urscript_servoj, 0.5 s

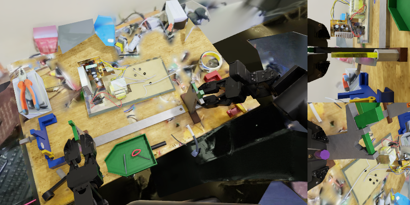R joints -20 -56 31 -94 -26 17 51, 468 -215 78, 26 72 -64, 94 -34 0, 19. L joints 20 50 -33 -140 -142 -6 -66, 373 213 153, 92 17 -34, -18 98 0, 12. Camera 157 24 823, 40 -9 -91, -21 -98 0
servoj([-0.3413, -0.9736, 0.5355, -1.6466, -0.4504, 0.2945, 0.8953]) # right
rq_move(197) # right
servoj([0.3506, 0.8748, -0.5794, -2.4368, -2.4751, -0.1102, -1.1492]) # left
rq_move(217) # left

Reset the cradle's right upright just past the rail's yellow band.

servoj([-0.3478, -0.9771, 0.5358, -1.6233, -0.4471, 0.2771, 0.9100]) # right
rq_move(255) # right
rq_move(255) # left
